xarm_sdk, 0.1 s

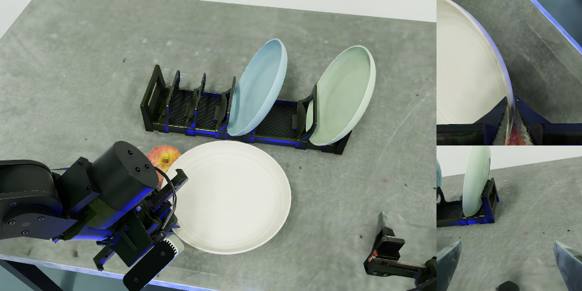R 238 -270 113, 96 12 -26, 8 -98 -18, 88. L 187 69 97, 37 -40 -84, -58 61 -54, 5. Camera -36 -38 614, 59 10 -80, 17 -99 0
right.set_servo_cartesian([238.1, -270.4, 113.2, -146.1, -71.7, -27.9])
right.set_gripper_position(850)
left.set_servo_cartesian([187.3, 68.9, 97.2, -147.0, -0.3, -136.7])
left.set_gripper_position(51)

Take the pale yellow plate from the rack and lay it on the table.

left.set_servo_cartesian([189.2, 55.7, 71.7, -146.4, 0.3, -137.2])
left.set_gripper_position(0)
